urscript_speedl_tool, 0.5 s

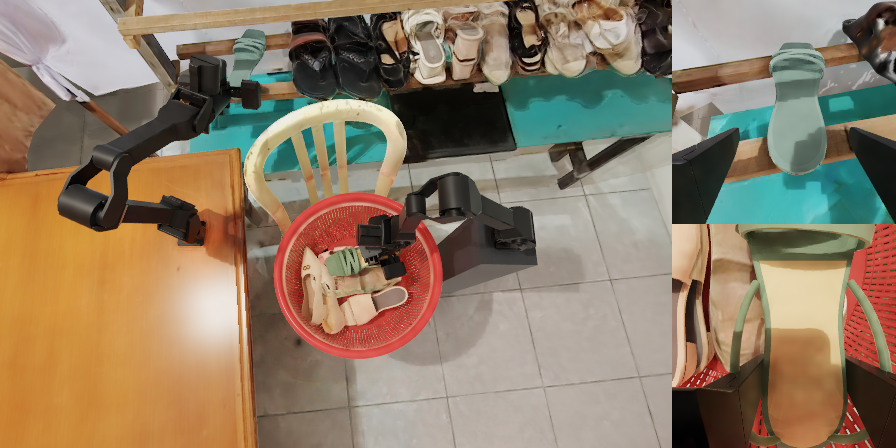R 124 1123 225, -12 99 -4, -26 0 96, 50. L -276 793 589, 8 59 81, 99 2 -11, 85. Camera 921, -1 96 27, 100 1 0

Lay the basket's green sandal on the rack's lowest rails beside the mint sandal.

speedl(in_tool([0.080, 0.020, -0.097, -0.03, 0.02, 0.11]), a=5) # right
rq_move(228) # right
speedl(in_tool([0.000, 0.000, 0.000, 0.00, 0.00, 0.00]), a=5) # left
rq_move(2) # left
